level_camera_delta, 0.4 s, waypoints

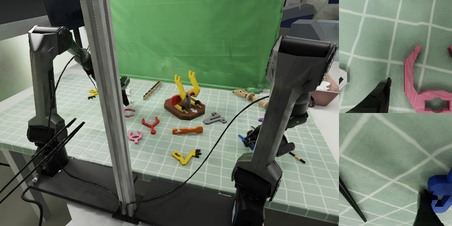R 301 516 615, -23 86 45, -88 1 -47, 34. L -205 505 840, 50 86 -3, -9 1 -100, 89. Camera 531, 0 54 84, 100 0 0

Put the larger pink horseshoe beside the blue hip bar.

R500500500500500500499 L503513497499501501501
